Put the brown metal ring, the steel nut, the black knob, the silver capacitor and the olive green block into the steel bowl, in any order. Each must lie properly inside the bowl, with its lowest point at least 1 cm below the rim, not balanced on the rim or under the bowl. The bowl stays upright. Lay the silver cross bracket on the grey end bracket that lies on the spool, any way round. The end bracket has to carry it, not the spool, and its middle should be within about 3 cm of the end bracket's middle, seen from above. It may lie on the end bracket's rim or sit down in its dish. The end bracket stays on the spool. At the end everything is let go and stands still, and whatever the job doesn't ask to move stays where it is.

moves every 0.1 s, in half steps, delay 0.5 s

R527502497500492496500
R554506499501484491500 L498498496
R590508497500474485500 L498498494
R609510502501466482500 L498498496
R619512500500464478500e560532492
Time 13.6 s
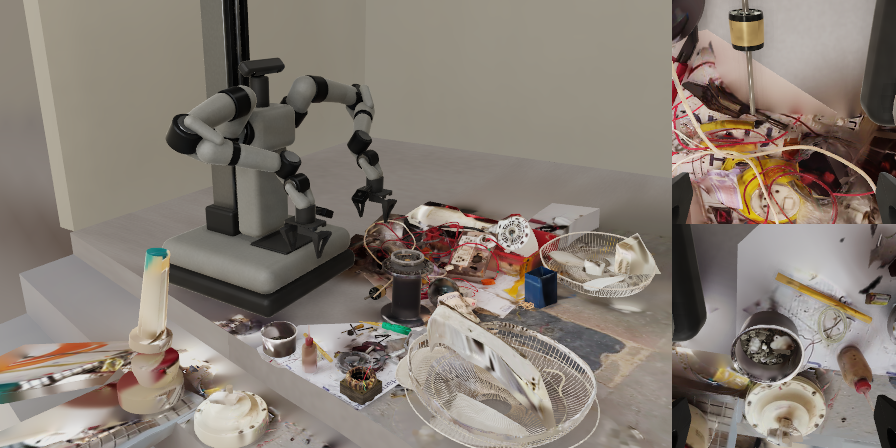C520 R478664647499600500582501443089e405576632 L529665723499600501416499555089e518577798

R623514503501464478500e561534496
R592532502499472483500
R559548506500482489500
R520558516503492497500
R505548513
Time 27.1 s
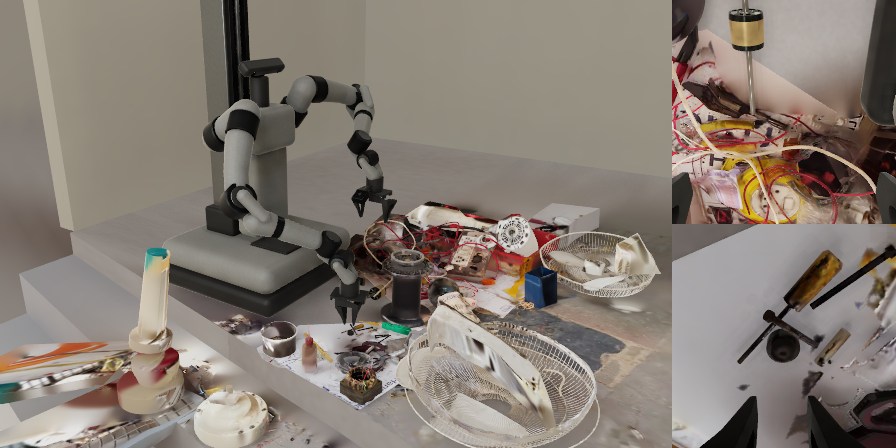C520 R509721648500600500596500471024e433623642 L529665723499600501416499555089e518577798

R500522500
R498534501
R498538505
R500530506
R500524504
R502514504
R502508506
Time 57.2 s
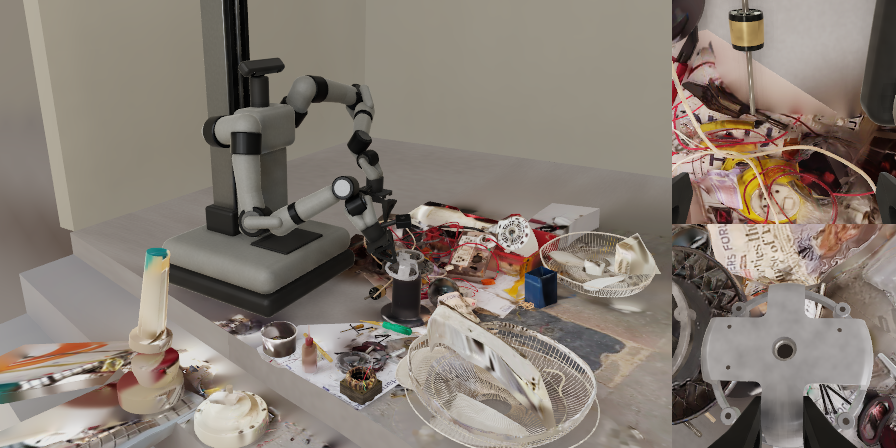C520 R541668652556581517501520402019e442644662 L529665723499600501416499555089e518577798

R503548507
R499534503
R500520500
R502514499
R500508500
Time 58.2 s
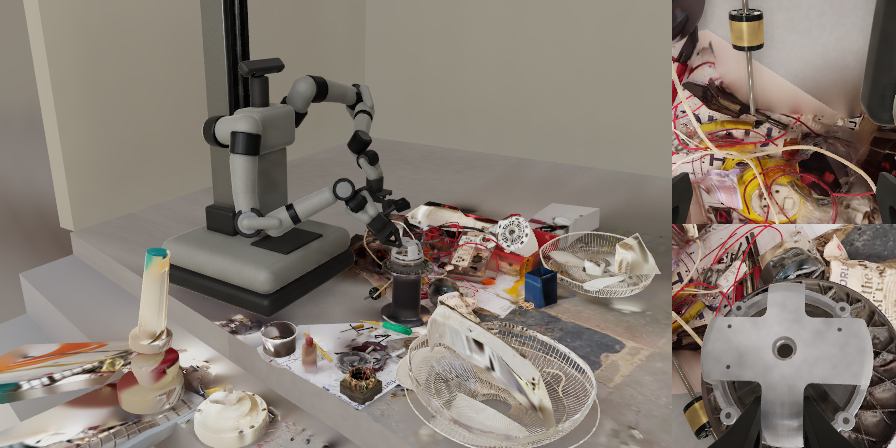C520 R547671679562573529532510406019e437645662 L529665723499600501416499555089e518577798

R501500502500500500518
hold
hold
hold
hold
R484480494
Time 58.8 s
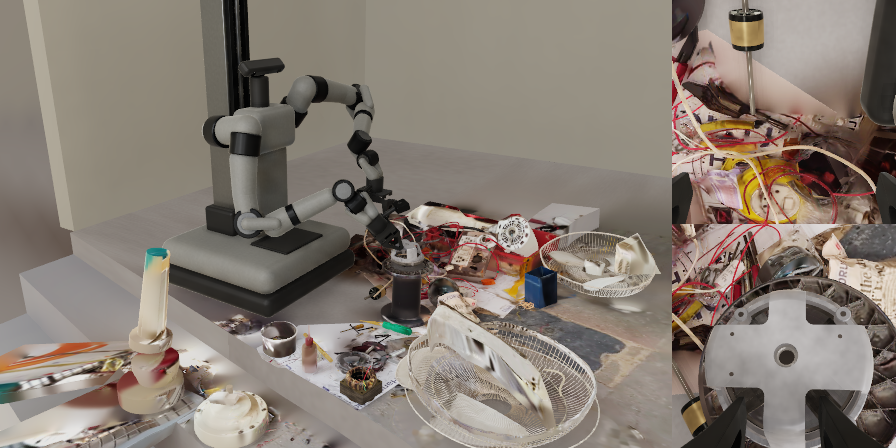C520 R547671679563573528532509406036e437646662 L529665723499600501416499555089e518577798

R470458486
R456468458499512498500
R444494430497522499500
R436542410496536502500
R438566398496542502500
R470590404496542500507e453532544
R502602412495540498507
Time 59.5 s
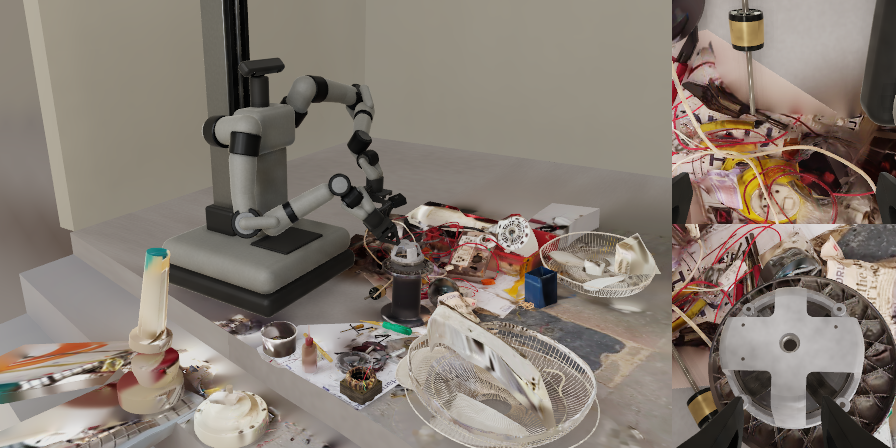C520 R544665677564572527531508405038e434646662 L529665723499600501416499555089e518577798

R537608434499534498500
R561604448498528496500
R576598453498526494500
R579592449498528494500
R576590455498524496500
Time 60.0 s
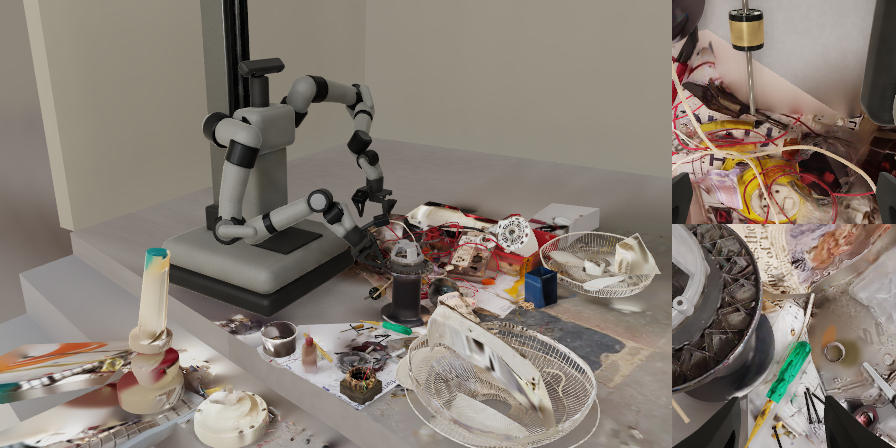C520 R533678653569572501499502400042e423652668 L529665723499600501416499555089e518577798

R572588461498522496500
R554576473498514496500
R537564491500504496500
R524538496
R518518497
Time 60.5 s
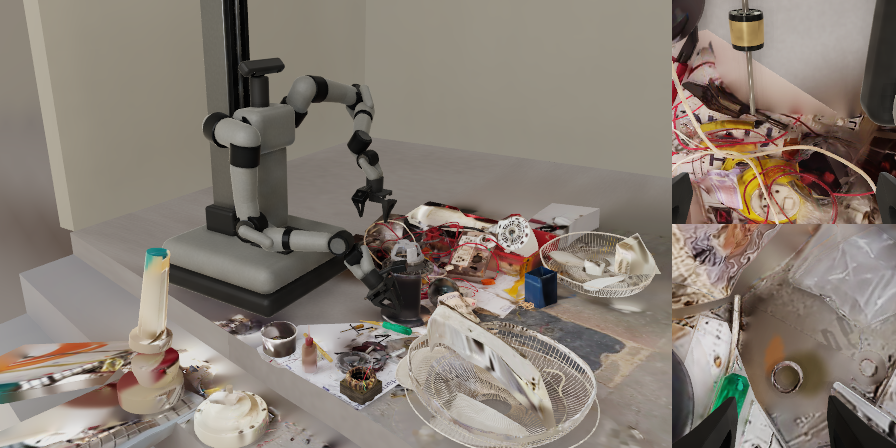C520 R548707640568572483475500403043e438653677 L529665723499600501416499555089e518577798

R514506503
R504504509
R496508510
R489516509
R488514503
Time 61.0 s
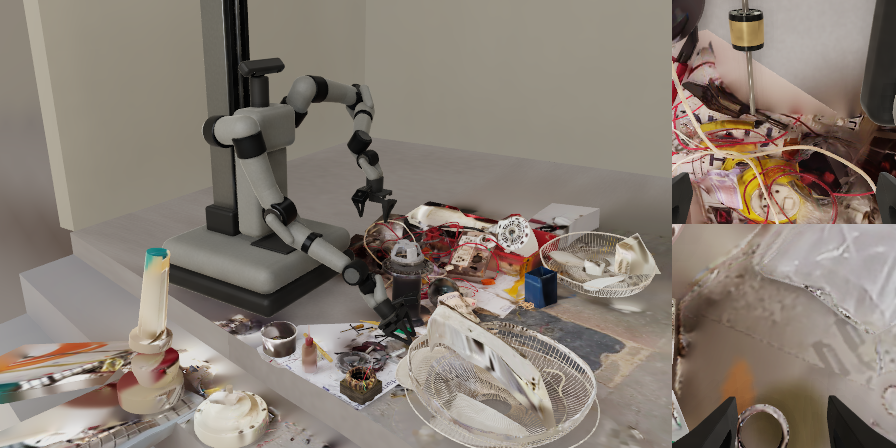C520 R555726634566571476467499406043e458643676 L529665723499600501416499555089e518577798

R492510501
R492508501
R494506502
R493506499
R497504499
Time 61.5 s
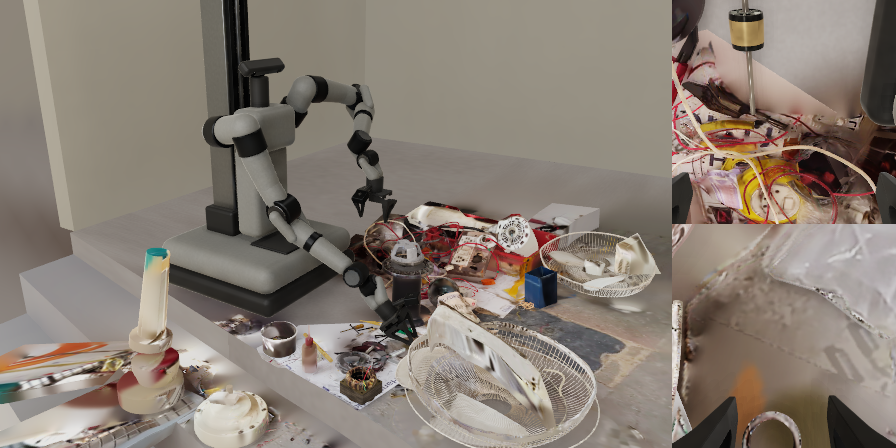C520 R556727636568570477468500405043e460641676 L529665723499600501416499555089e518577798

R497502499
hold
hold
R496504502
R496504502
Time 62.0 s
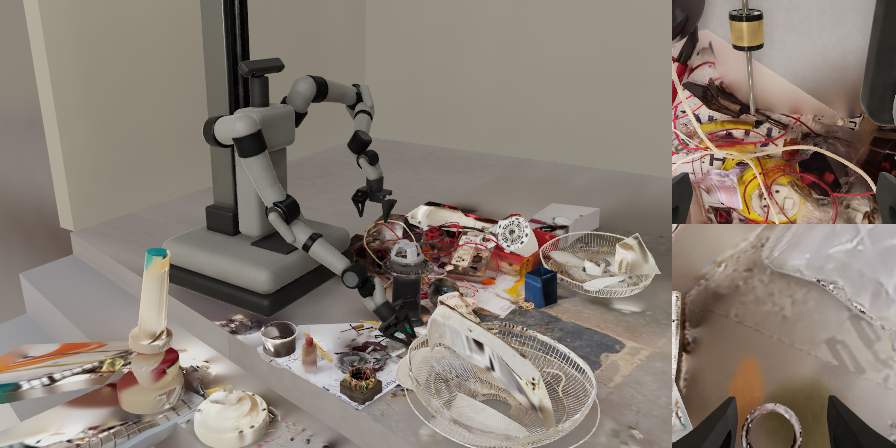C520 R555728636568570477468500405043e460642676 L529665723499600501416499555089e518577798

hold
hold
hold
hold
hold
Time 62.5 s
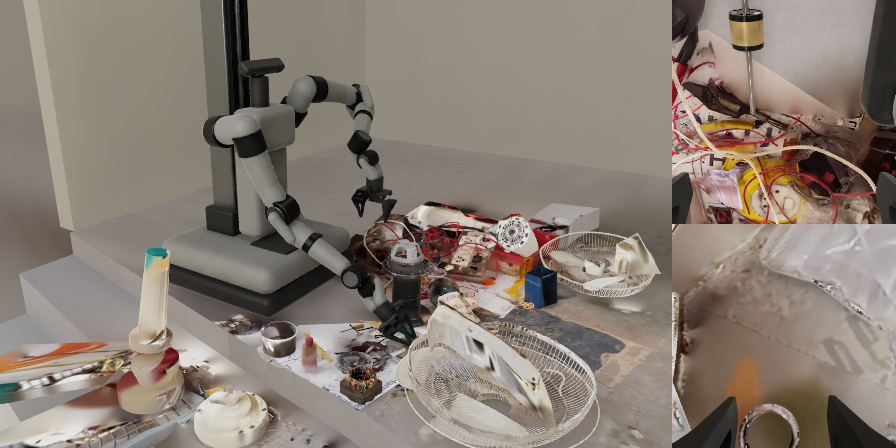C520 R555729636568570477467500405043e459642676 L529665723499600501416499555089e518577798

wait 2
R499500507
R497500514
R496504510
R491508499
R494502496
R496502495
R497502497
hold
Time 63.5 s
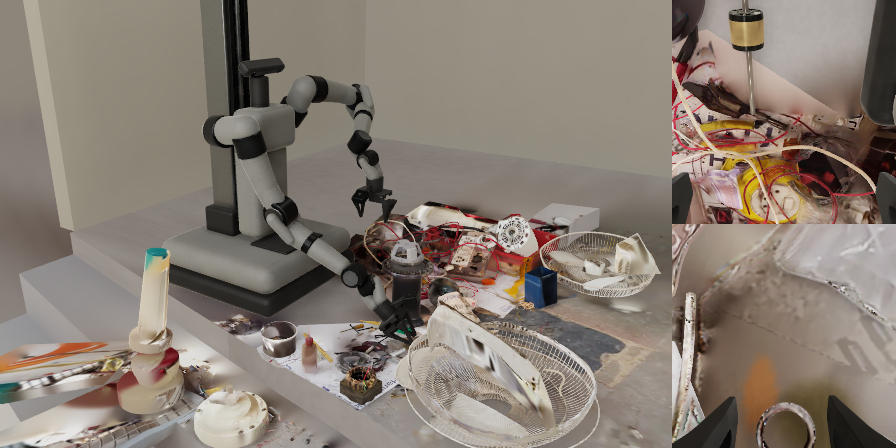C520 R555728638569569478468501405043e458643677 L529665723499600501416499555089e518577798

hold
hold
hold
R500500500500502500479
R499500498500502500479
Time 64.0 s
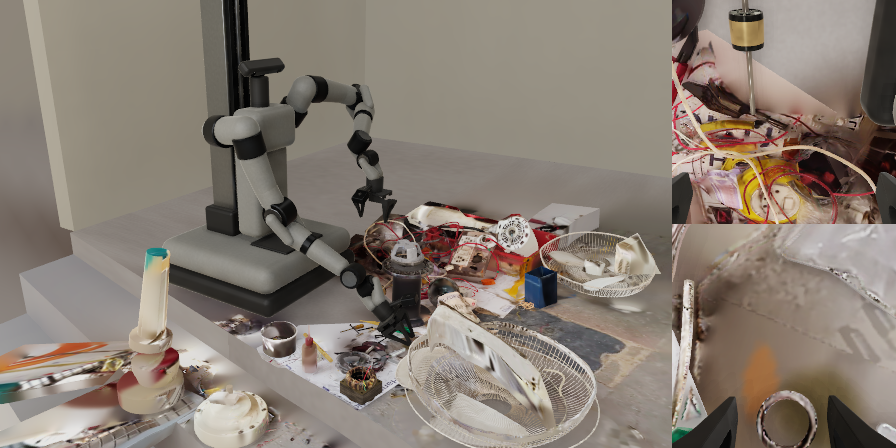C520 R554729638568570477468501405043e457644677 L529665723499600501416499555089e518577798

R499500498500500500489
hold
hold
hold
hold
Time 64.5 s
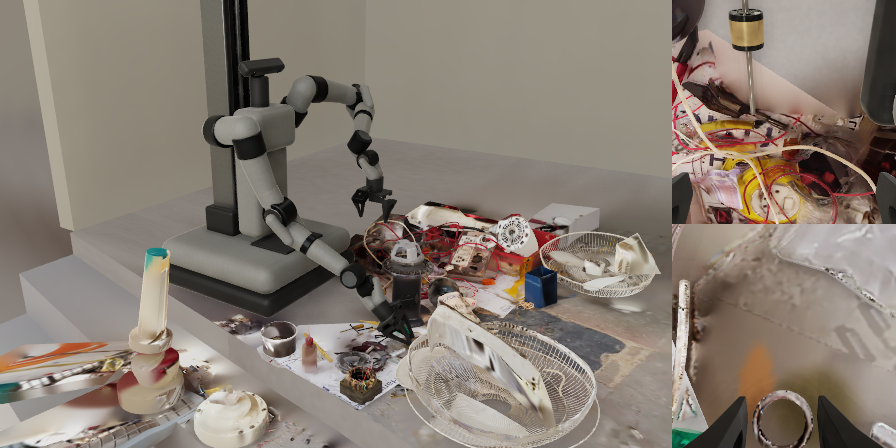C520 R554729638568570477467500405028e457644677 L529665723499600501416499555089e518577798

R506492498
R511482495
R506466500
R500452504
R483454507
R469464509
R476484510
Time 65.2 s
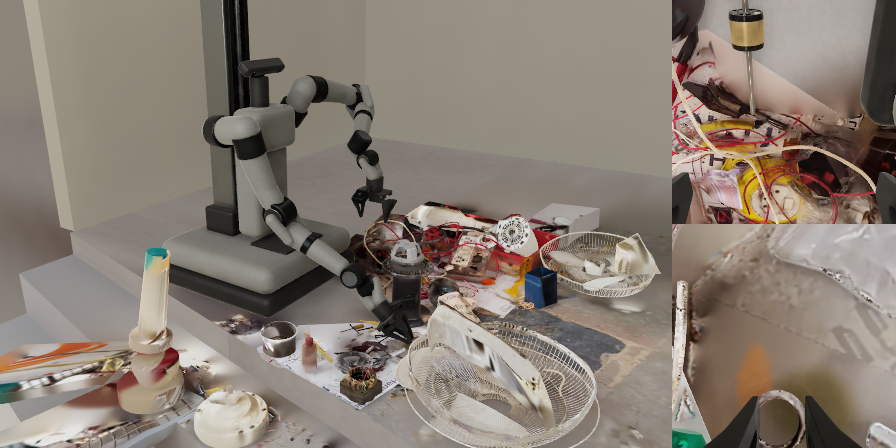C520 R554728637567570476467500406022e456645677 L529665723499600501416499555089e518577798

R489500505
R494508500
R496506502
R496504502
R496502502
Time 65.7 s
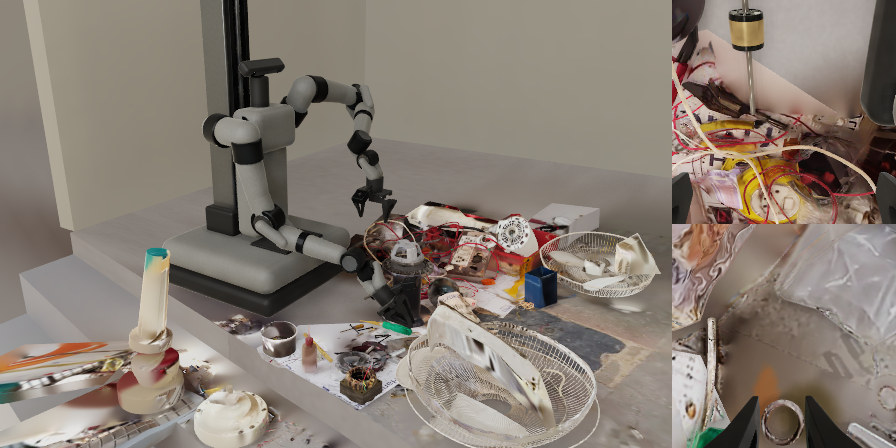C520 R554716638568569477467500406022e448650679 L529665723499600501416499555089e518577798

hold
hold
hold
hold
R511522495500500500521
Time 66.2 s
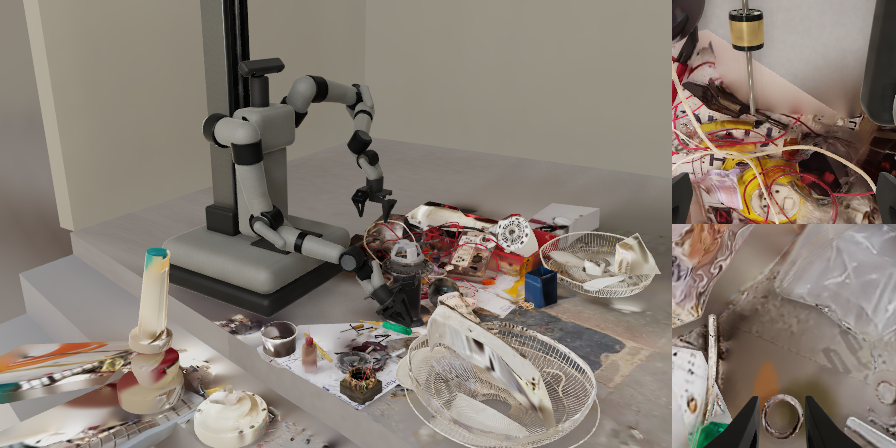C520 R553716638568569476467500406022e447651679 L529665723499600501416499555089e518577798

R519544490500500500521
R520544491500500500512
R526524495
R522512501
R513508505
R507504506
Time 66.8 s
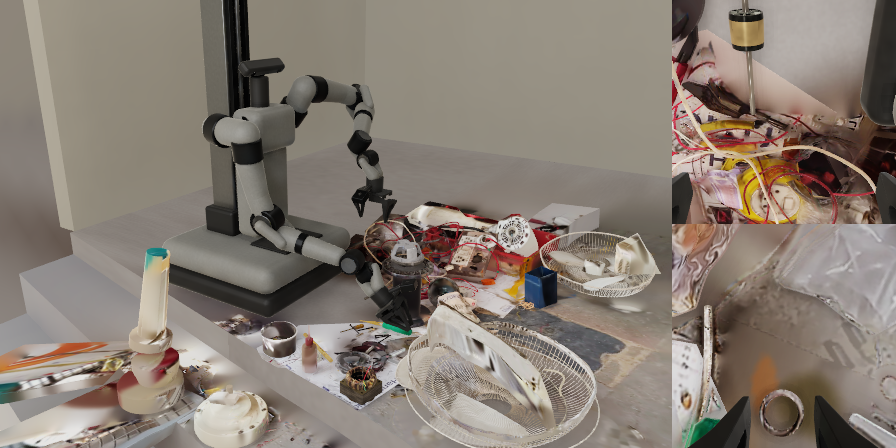C520 R553721638567571476467500406036e449649678 L529665723499600501416499555089e518577798

R502504506
R502502506
R502502506
R502502506
R500502506
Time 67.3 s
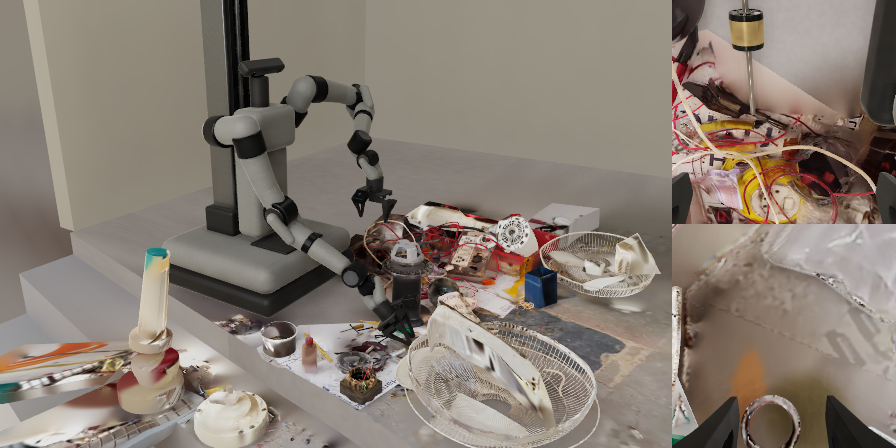C520 R554729637566571476466499406042e458643676 L529665723499600501416499555089e518577798

R502502506
R502502506
R502500506
R504498505
R503500503
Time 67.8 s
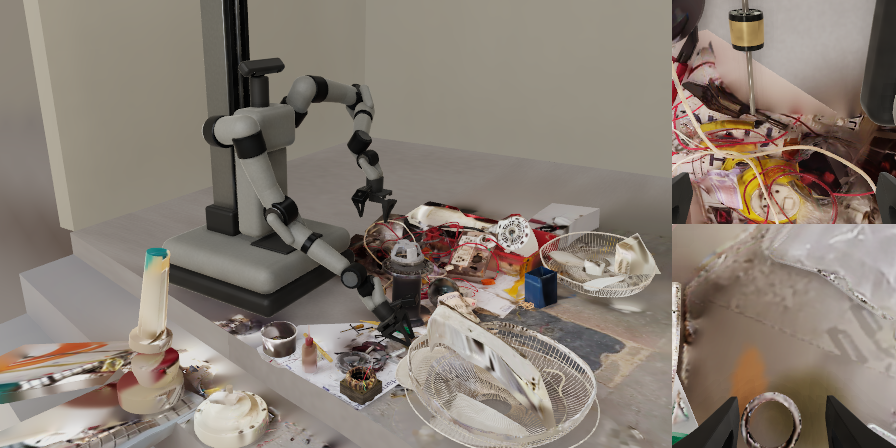C520 R554729637567570476466499406042e458643676 L529665723499600501416499555089e518577798

hold
hold
R503496501
R502496499
hold
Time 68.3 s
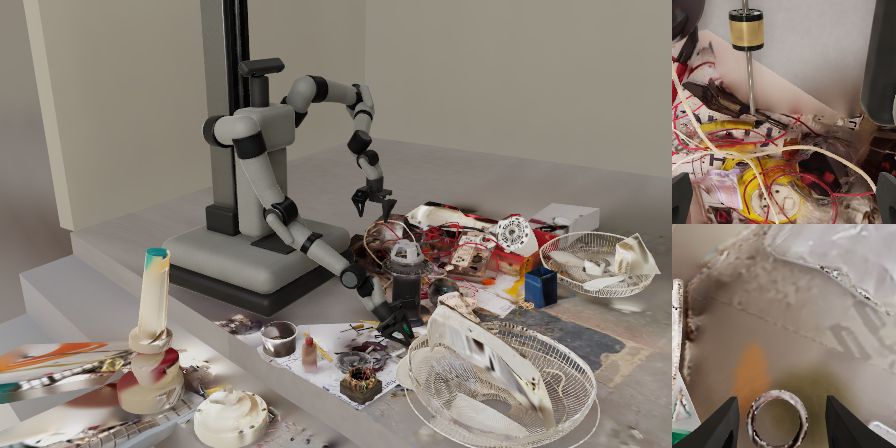C520 R554729637567570476467500406042e458643677 L529665723499600501416499555089e518577798

hold
hold
R499504503
R497506503
R497506503
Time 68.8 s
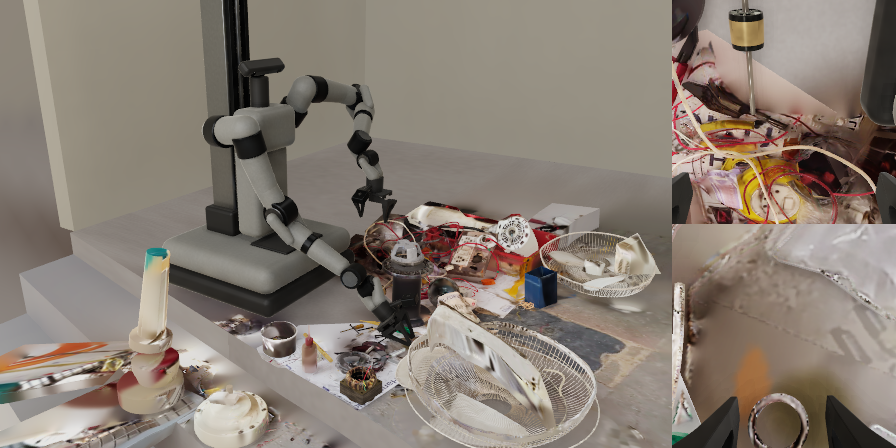C520 R554729637567570476467500406042e458643677 L529665723499600501416499555089e518577798

hold
hold
hold
hold
hold
R498502501
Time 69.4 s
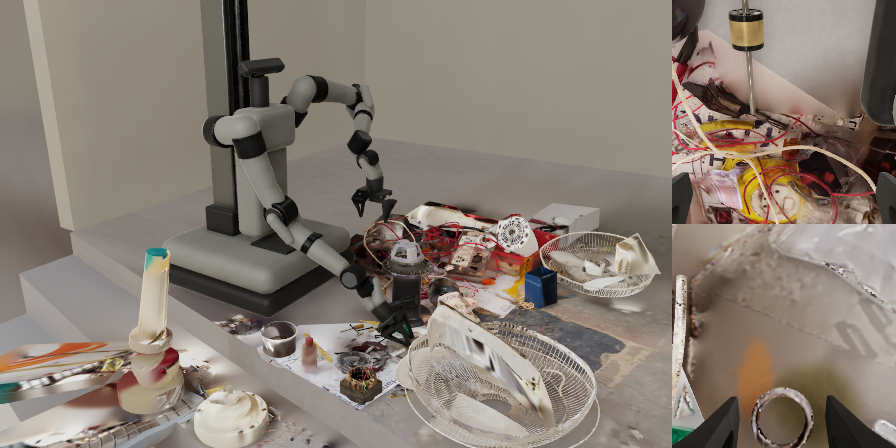C520 R554730638567570476467500406042e458643677 L529665723499600501416499555089e518577798

hold
R500502500500500500481
R500502500500500500481
R497502499500500500489
R497500497500500500495
R497502499500500500495
R499502498500500500495
R506492498500500500505
R509484496
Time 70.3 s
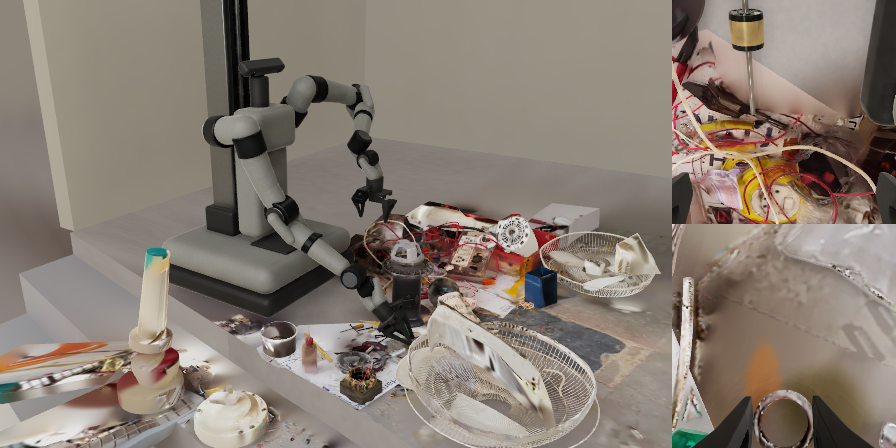C520 R554730639568570477467500405029e459643677 L529665723499600501416499555089e518577798

R506466498
R496454502
R480454504
R470460506
R479480507
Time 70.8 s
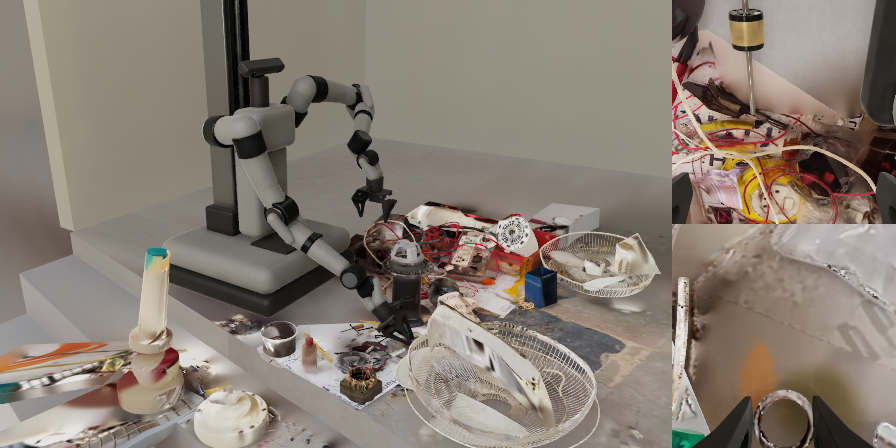C520 R554729638567570477467500406029e458644677 L529665723499600501416499555089e518577798

R491496499
R496502500
hold
hold
hold
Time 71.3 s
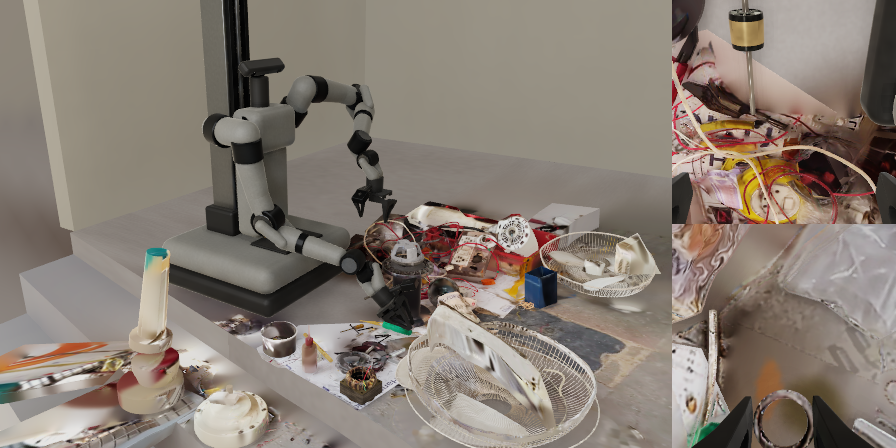C520 R554718639568570477468500405029e448650678 L529665723499600501416499555089e518577798

hold
hold
hold
hold
hold
hold
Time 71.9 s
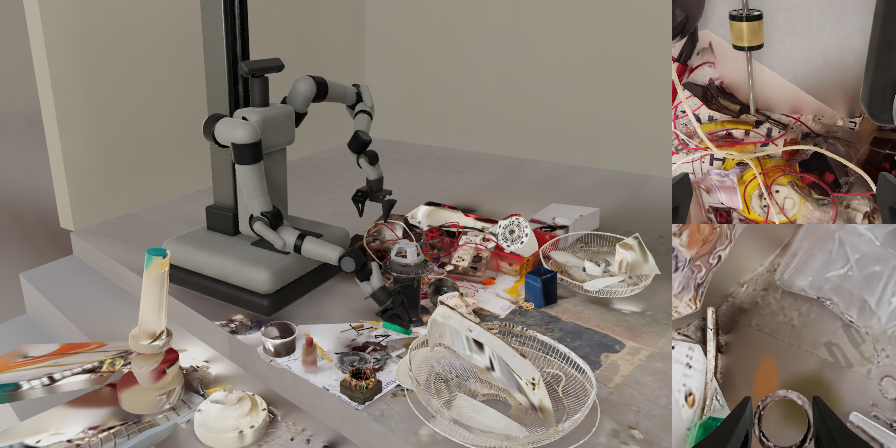C520 R553717639568570476467500406029e446651678 L529665723499600501416499555089e518578798

R478484500500494506500 L527512502497484497460
R459466500500488511500 L551522502495470493460
R430446495498480516500 L583538511493452490464
R407440496499474522500 L590550512492442490485
R388446491498470527500 L594556512491436489500
R377454487497468529500 L585560512490436491500e513580484
R367474484497468529500 L570560505488436497500e507588480
R363486480496470526500 L566552502488434497500
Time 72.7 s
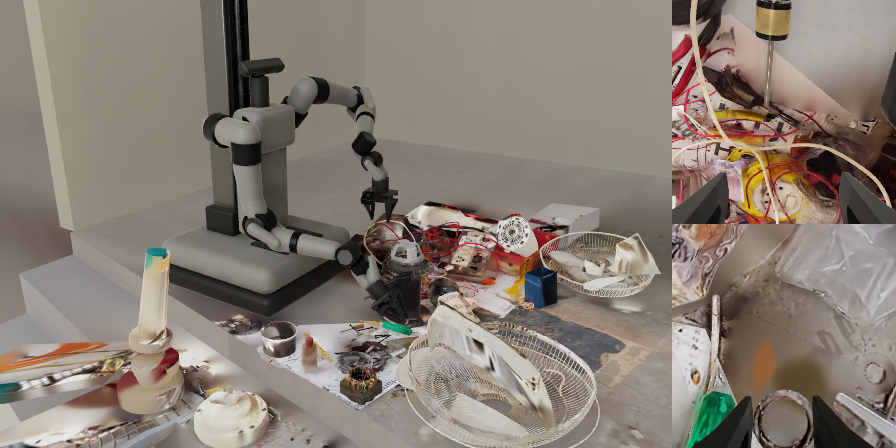C520 R547711639565573480472498404029e440652675 L537667723503600497409504542047e519581797

R359500479496472528500 L554550495486434497500
R357508480497472529500 L537558495486434504500
R358508477496472528500 L526562494485436506500e459638444
R358504477497472525500 L528556488485436506500e447636420
R358504482498472527500 L523550484485438506500
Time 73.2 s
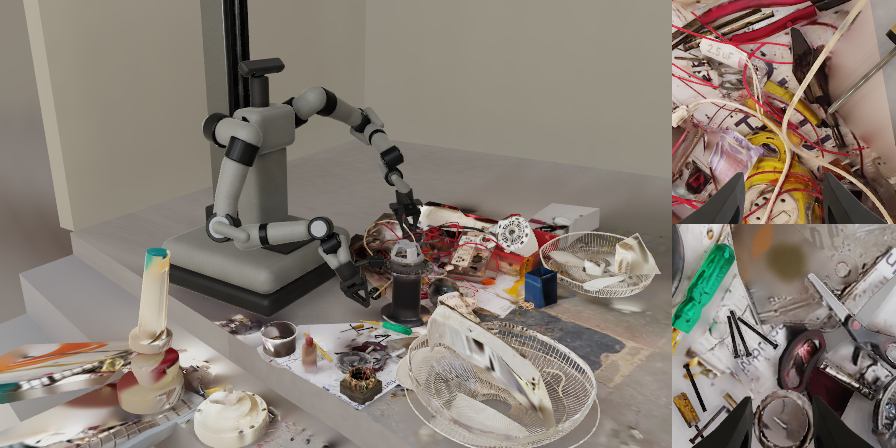C520 R522699638552585493497494400029e419648660 L560677726516599493402515491037e521598795

R357506486499472529500e440370449 L519548479483440505500
R372530489500472526500e465380458 L516550476483440505500
R382552483495476524500 L518550481484440504500
R426576490497486514500 L514558477485454506500
R467590494500494506500 L515568474488468503500
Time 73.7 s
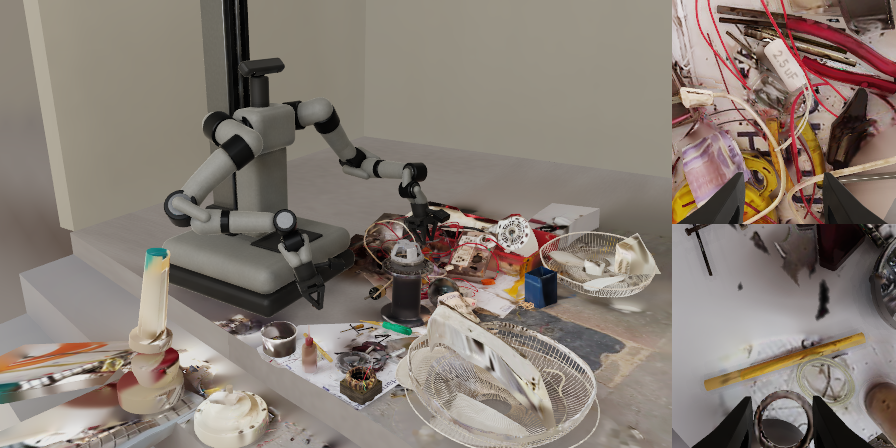C520 R484699633530595502525494403029e393627644 L577688725524597493429513431037e513632780

R499576507 L512560488496482502500
R509556511 L511540495498494501500e499494472
R517522499500500496514 L510522493e499496477
R515504494498500496507e509500496 L507516491
R508498499e510490492 L503512492
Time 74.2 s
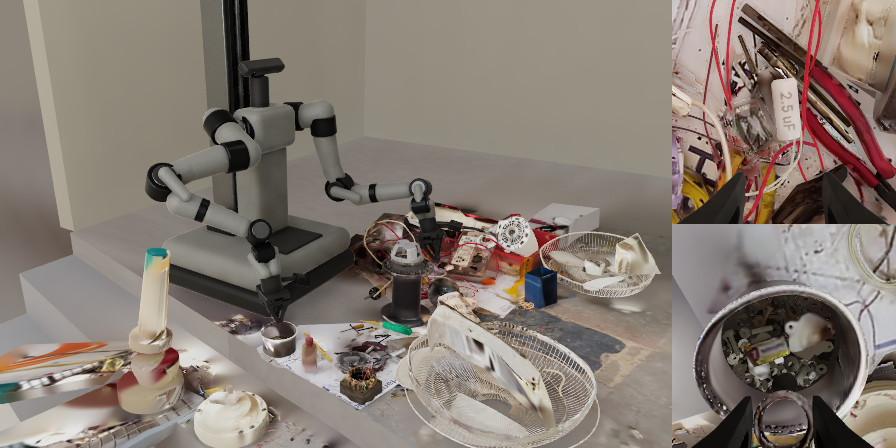C520 R458710629511599504544498410029e385610638 L583701721526596492468501405037e502646753

R508496492 L504510498
R505496491 L506502498
R505498491 L504498498e495500487
R503498497 L504498498e495500487
L500498494
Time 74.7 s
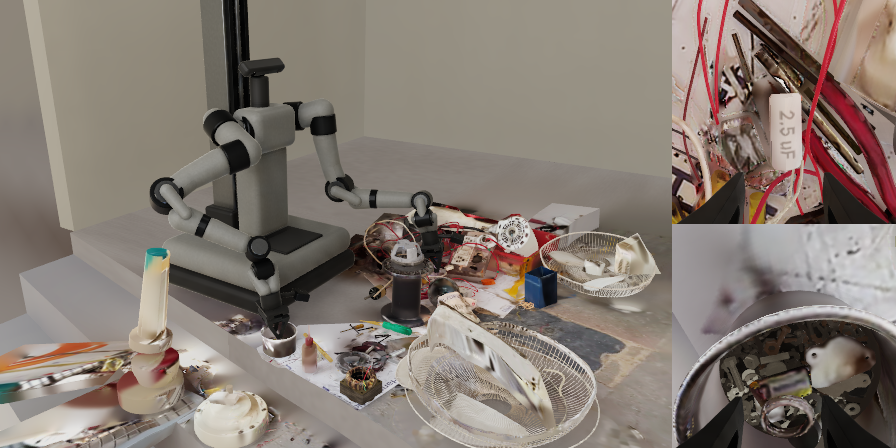C520 R457721632511599506543501410037e385620643 L585710721525597493473500404037e502645748

L498498496
hold
hold
hold
hold
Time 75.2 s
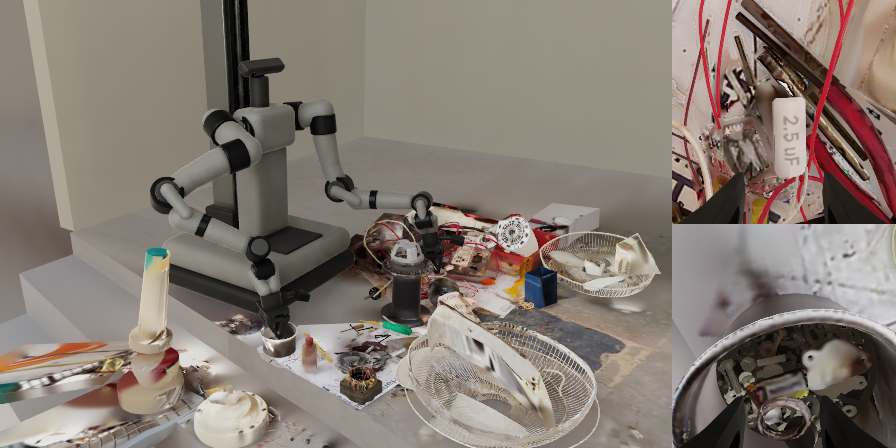C520 R458720631512599506543500410036e385619642 L585711721526596493473500404037e502645747

hold
hold
hold
hold
hold
R500474500 L500514500
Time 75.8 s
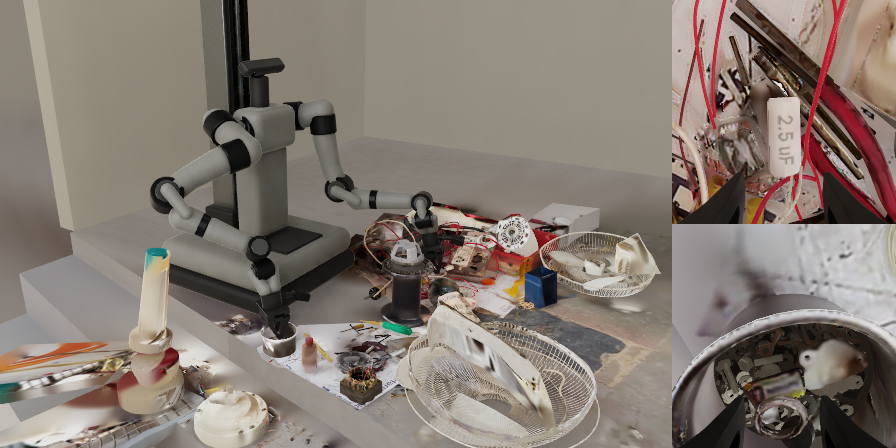C520 R458720631512599506544500410036e385619642 L585711720526596493473500404037e502645746

R500448500 L500524500500498500500
R500412489 L502544499
R493394488 L507554497
R491392458497488503500 L509548496e513482479
R499394425496480502500 L512538497e514480477
R502406386494474502500 L511524489
R504420377498470501500e513426505 L506518489
